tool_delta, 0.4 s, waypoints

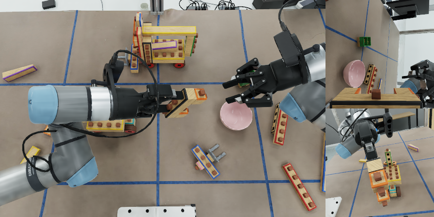R 178 512 236, -84 53 -12, -2 20 98, 46. L 32 514 209, 89 42 19, 41 -91 9, 77. Camera 805, 0 94 35, 100 0 0

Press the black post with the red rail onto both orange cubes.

R350531432469467584499 L500500500500500500460
